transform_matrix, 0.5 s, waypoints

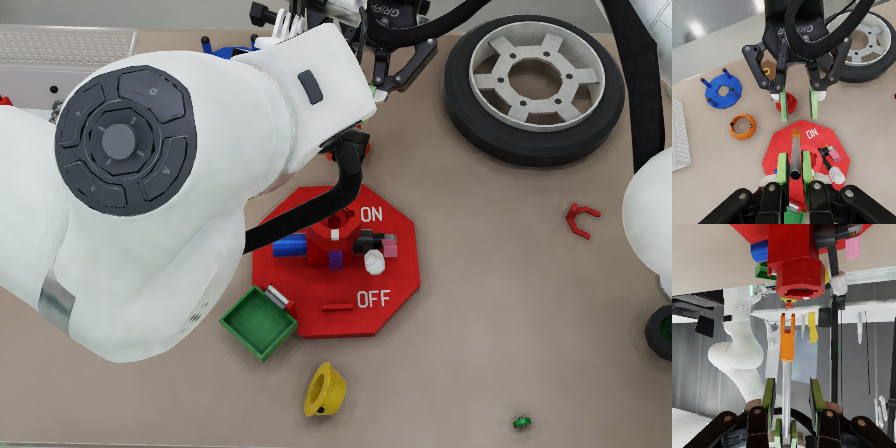R 455 -4 232, -86 31 -42, -34 -94 0, 31. L 388 26 298, 59 -20 -78, -33 -94 -1, 11. Camera -13 -8 861, 47 2 -88, 2 -100 -1
right matrix: 0.394 -0.337 -0.855 0.455 -0.137 -0.942 0.307 -0.004 -0.909 -0.004 -0.417 0.232; gripper: 0.031
left matrix: 0.734 -0.327 0.595 0.388 -0.258 -0.945 -0.202 0.026 0.628 -0.005 -0.778 0.298; gripper: 0.011

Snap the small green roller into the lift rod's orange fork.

right matrix: 0.466 -0.257 -0.846 0.419 -0.105 -0.966 0.235 -0.102 -0.878 -0.021 -0.478 0.180; gripper: 0.034
left matrix: 0.873 -0.213 0.438 0.403 -0.064 -0.941 -0.331 0.020 0.483 0.261 -0.836 0.297; gripper: 0.000
